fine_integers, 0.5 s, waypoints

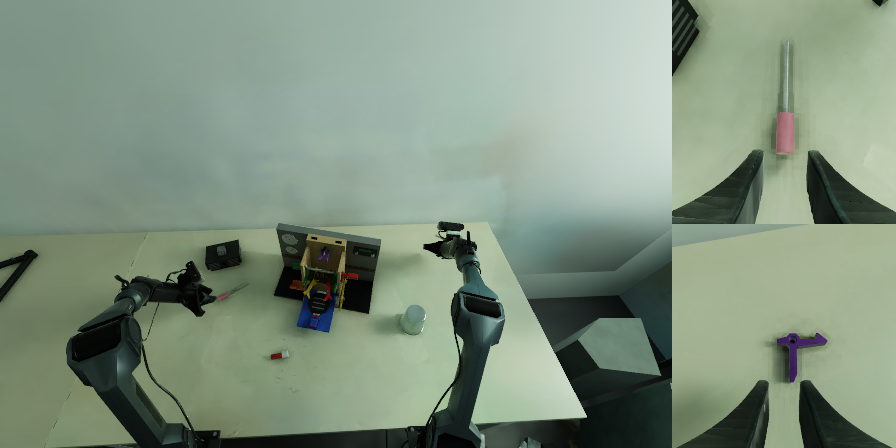R 574 -462 60, 57 -11 -81, -20 -98 0, 19. L 417 346 56, 34 -48 -81, -81 -59 0, 28. Camera -54 -41 936, 66 -3 -75, -3 -100 1
57433,-46234,6044,29227,-2938,9342,1856,41681,34588,5636,24451,-12500,7960,2844

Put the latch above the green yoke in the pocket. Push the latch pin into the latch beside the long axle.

57334,-46700,5758,29303,-3179,9261,2000,41632,34495,5716,24391,-12551,7915,2923
